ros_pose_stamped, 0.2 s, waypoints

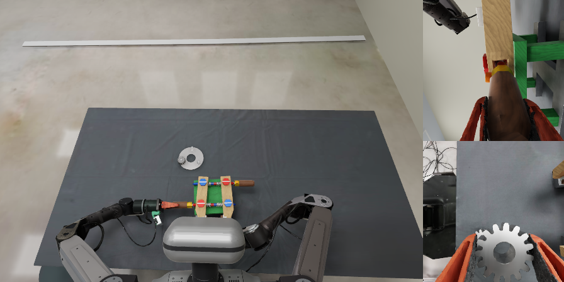R 168 -54 154, 0 49 -87, 100 -5 -2, 43. L 347 151 110, 0 -100 1, 13 -1 -99, 29. Camera 52 -24 1212, 50 1 -87, -1 -100 -2
right_pose: {position: {x: 0.1679, y: -0.0540, z: 0.1539}, orientation: {x: -0.703, y: -0.664, z: -0.177, w: 0.183}}
right_gripper: {position: 0.0428}
left_pose: {position: {x: 0.3475, y: 0.1505, z: 0.1099}, orientation: {x: 0.044, y: 0.702, z: -0.710, w: 0.045}}
left_gripper: {position: 0.0290}

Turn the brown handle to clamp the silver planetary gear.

right_pose: {position: {x: 0.1813, y: -0.0503, z: 0.1688}, orientation: {x: -0.702, y: -0.665, z: -0.183, w: 0.179}}
right_gripper: {position: 0.0000}
left_pose: {position: {x: 0.3475, y: 0.1507, z: 0.1099}, orientation: {x: 0.044, y: 0.702, z: -0.710, w: 0.046}}
left_gripper: {position: 0.0000}
